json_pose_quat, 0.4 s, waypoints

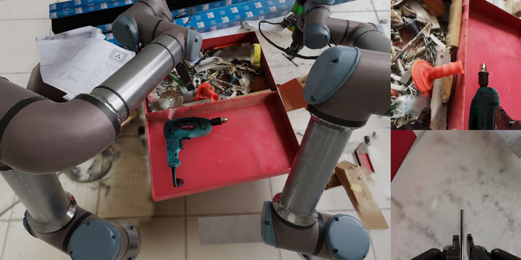R 706 -353 25, 1 0 -100, 64 -77 1, 13. L 496 76 164, -42 -33 -84, -84 -20 50, 87. Camera 3 56 944, 38 0 -92, -2 -100 -1
{"right": {"position": [0.706, -0.353, 0.025], "rotation": [0.003, 0.941, 0.338, 0.002], "gripper": 0.013}, "left": {"position": [0.496, 0.076, 0.164], "rotation": [0.269, 0.772, -0.571, -0.073], "gripper": 0.087}}

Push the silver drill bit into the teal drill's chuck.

{"right": {"position": [0.705, -0.353, 0.014], "rotation": [0.001, 0.941, 0.338, 0.000]}, "left": {"gripper": 0.088}}
